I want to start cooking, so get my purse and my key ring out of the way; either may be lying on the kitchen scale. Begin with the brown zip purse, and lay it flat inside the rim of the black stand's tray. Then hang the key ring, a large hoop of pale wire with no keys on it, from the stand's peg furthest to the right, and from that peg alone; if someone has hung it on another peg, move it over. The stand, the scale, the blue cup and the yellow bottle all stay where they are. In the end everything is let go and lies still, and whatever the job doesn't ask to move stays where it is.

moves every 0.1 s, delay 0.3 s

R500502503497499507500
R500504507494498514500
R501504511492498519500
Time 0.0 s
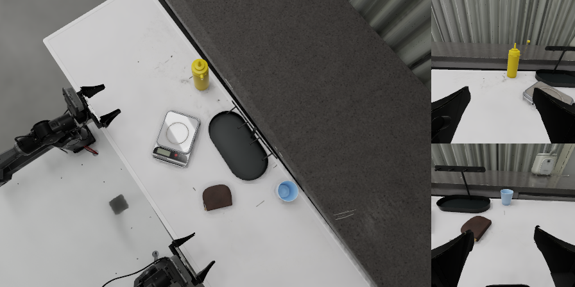C579 R490738210577529556560494420100 L409729334581517556557501418100

R503495514493498518500
R505494518494499518500
R505496521494500518500
R506499524493501519500
R506500526492503518500
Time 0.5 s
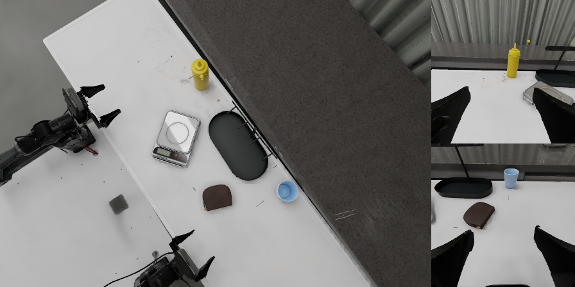C579 R489743212566553553562499422100 L409729334581517556557501418100

R507502528491505517500
R508505530490507516500
R509507532490509513500
R509508533490511511500
R509508533491513507500
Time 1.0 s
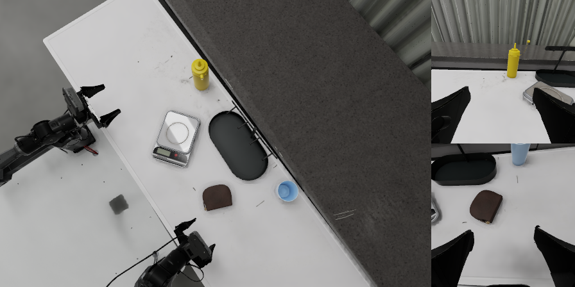C579 R489746222548577543559508420100 L409729334581517556557501418100

R510507532491514504500
R509502520494510501500
R509500516495510498500
R509499514495510497500
R509498514495510496500
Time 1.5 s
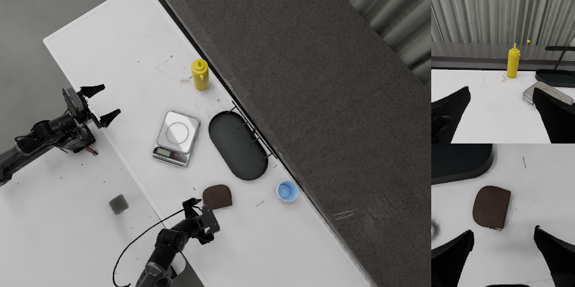C579 R490753236539589525545506411100 L409729334581517556557501418100

R510495509496507496500
R510493505497507495500
R510492503497506494500
R510491503497506494500
R510490502497506494500
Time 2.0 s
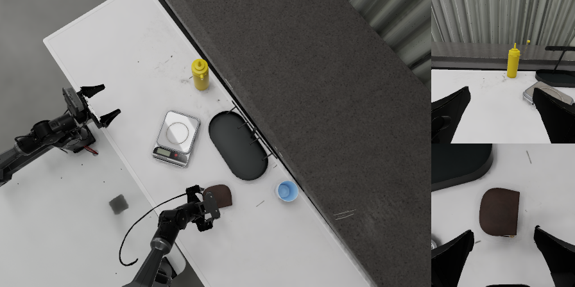C579 R491757244540590518534503406100 L409729334581517556557501418100

R510489502497506493500
R510489501497505493500
R511488501497505493500
R511486498498504494500
R511485495498503494500
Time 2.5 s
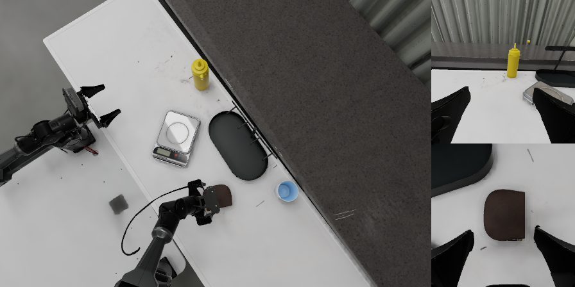C579 R491760248542590514528502404100 L409729334581517556557501418100

R510484493497502494500
R510484493497502494500
R510483493497501494500
R510483492498501494500
R508485493498501495500
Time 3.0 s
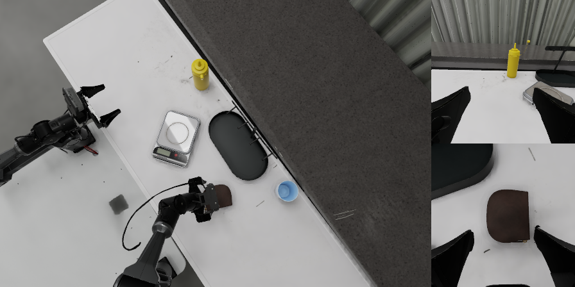C579 R491761250543590513525502403100 L409729334581517556557501418100

R506489494498501496500
R503494496
R502497498
hold
hold
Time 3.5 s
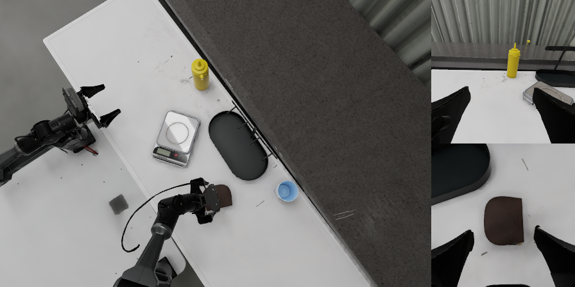C579 R494757248547588510524499403100 L409729334581517556557501418100

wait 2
R503512502
R506521503
R505523504
R503525501
R502524498
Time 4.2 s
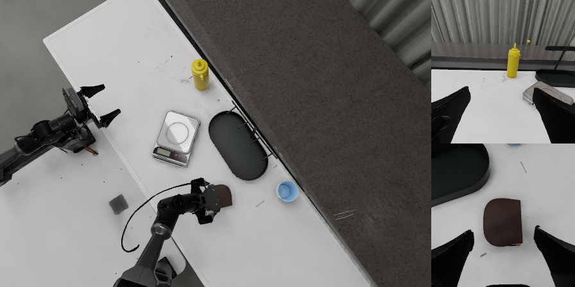C579 R495757249548587510524498403100 L409729334581517556557501418100

R501522497
R500517496
R500515496
R499514495
R499515494
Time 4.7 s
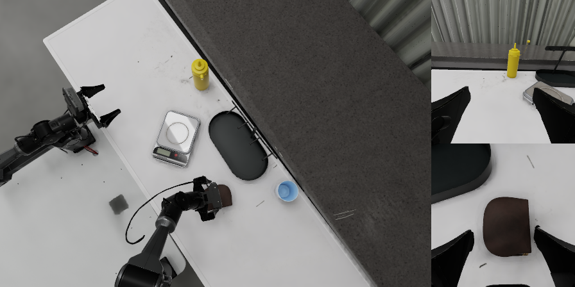C579 R496765251549587511525499403100 L409729334581517556557501418100

R499515494
R499515494
R499514495
R499511494
R499508494
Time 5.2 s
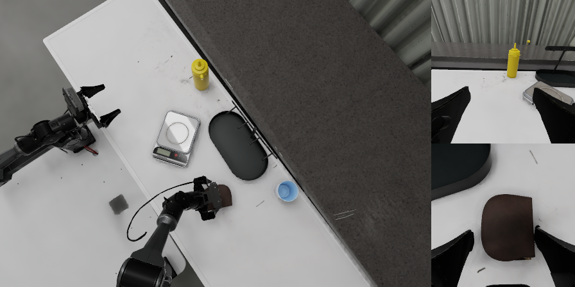C579 R496768251549587512525499403100 L409729334581517556557501418100

R499507494
R499507494
R499507494
R499506494
R499505495
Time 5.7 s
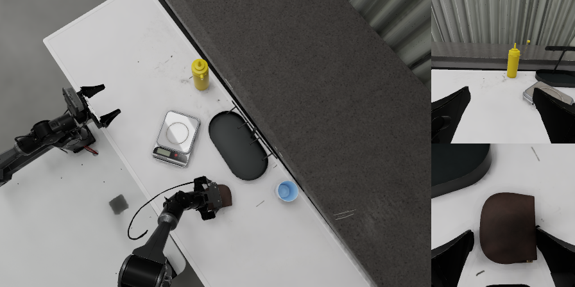C579 R496770251549587512525499403100 L409729334581517556557501418100

R499503496
R499502497
hold
hold
hold
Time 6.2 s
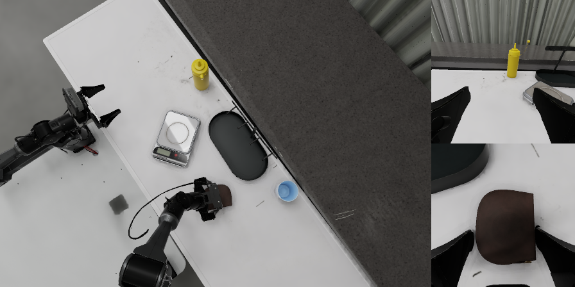C579 R496771250548587511525498403100 L409729334581517556557501418100

hold
R500500500500501501494
R500500500500501501494
R500500500500500500489
R501499501500499499489
R501499501500499499489
R501499501500500500489
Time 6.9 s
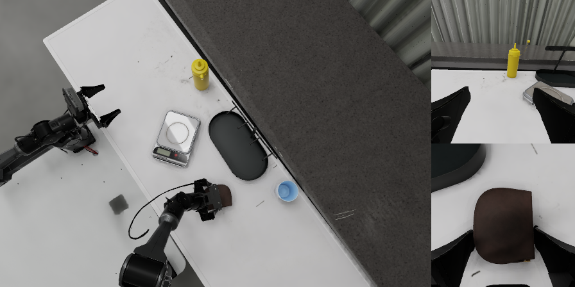C579 R496771249547588510523498403092 L409729334581517556557501418100

R500499501500500500489
R500499501500500500489
R500499501501500500489
R500499501501500500489
R500499501501500500494
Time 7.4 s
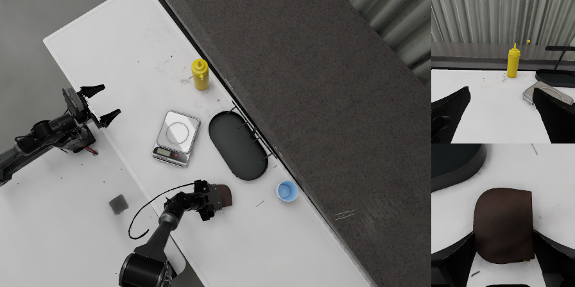C579 R496771249547588510524498403080 L409729334581517556557501418100

R500499501501500500494
R500483501500500499494
R500468501500499497504
R501452501
R500444500499500499500
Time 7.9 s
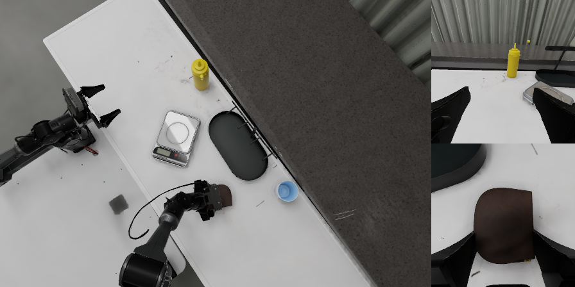C579 R496771249547588510524498403079 L409729334581517556557501418100

R507451510500497501500
R514461520500494502500
R522479530501490501500
R525491535501488500500
R524501535501488499500
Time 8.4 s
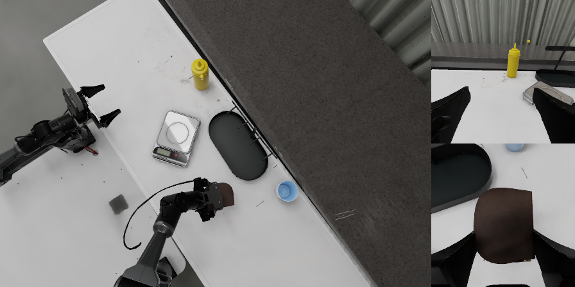C579 R497754251548587510524498403079 L409729334581517556557501418100

R525503538503487498500
R527501542505486497500
R526499542506486496500
R526497544507485495500
R525496543507485495500
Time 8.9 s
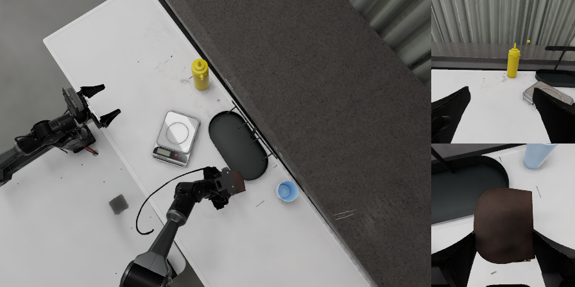C579 R507752262546588514536496407079 L409729334581517556557501418100

R523494541507486494500
R518491534507489495500
R515489530508491495500
R513487528508491495500
R512486527509492495500
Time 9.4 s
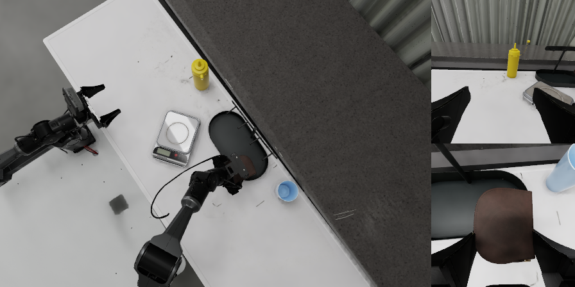C579 R516757274545587522551495414079 L409729334581517556557501418100

R511485526509493496500
R510483525509494496500
R509482523509494496500
R508482523509494496500
R508482523509494496500
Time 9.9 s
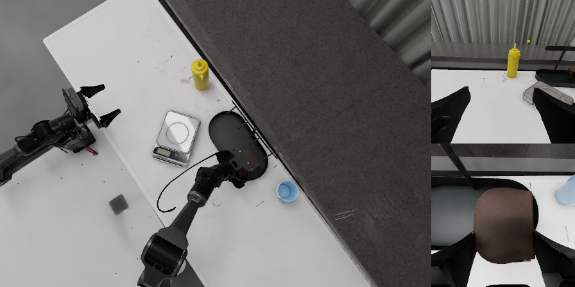C579 R520759279545585526557494418079 L409729334581517556557501418100

R508481523509495496500
R506480520509496496500
R505479518509496497500
R504479517509497497500
R504479516509497497500
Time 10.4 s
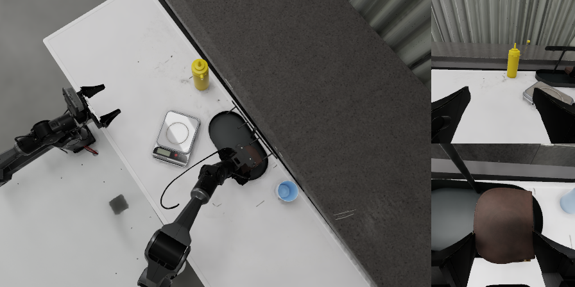C579 R523760282545585527560494420079 L409729334581517556557501418100

R503479516509497497500
R503479516509497497500
R502481514508498497500
R502484510506499498500
R501489505504499499500
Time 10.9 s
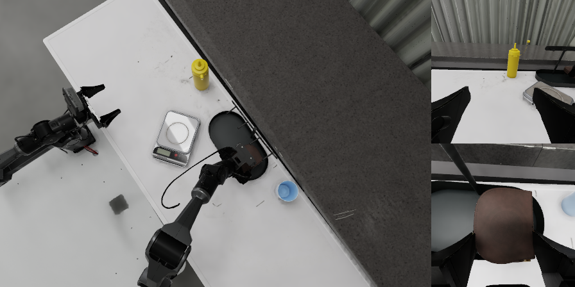C579 R523759284545584530561495421079 L409729334581517556557501418100

R501495503
R500498501
hold
hold
R499512500
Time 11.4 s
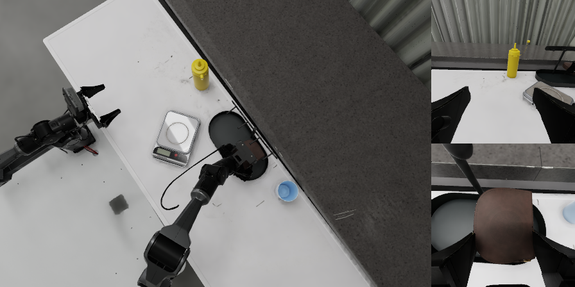C579 R524755286546581535562499422079 L409729334581517556557501418100

R500520501
R499522501
R499526499
R498526498
R498524498
R498519497
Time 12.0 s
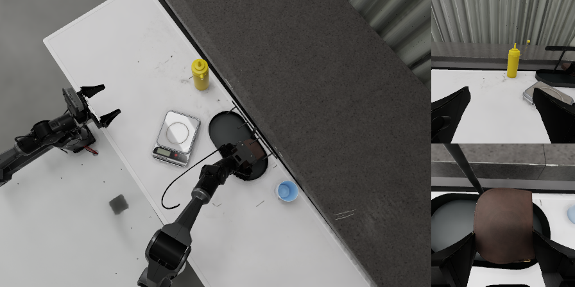C579 R524758287547580537562500422079 L409729334581517556557501418100

R498517497
R498516497
R497518496
R497518496
R497518496
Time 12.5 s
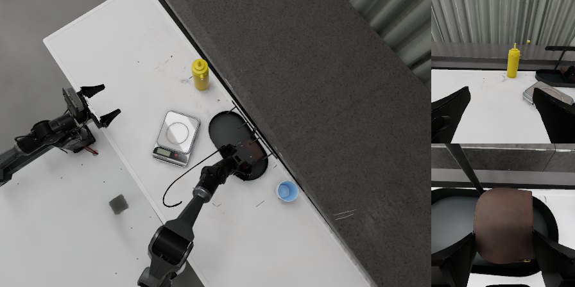C579 R524763288547580537563500422079 L409729334581517556557501418100

R498516496
R497513496
R497511496
R497509495
R497509495
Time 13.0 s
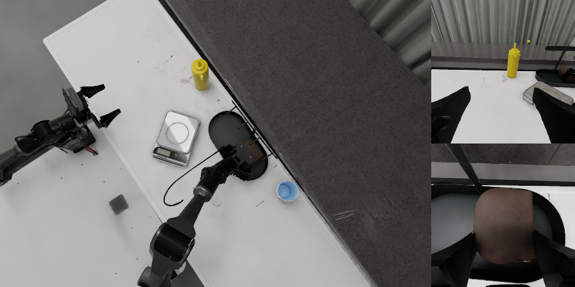C579 R524766288547580538563500422079 L409729334581517556557501418100

R497509495497501501500
R498508496
R498505497
R499503497
R500501498
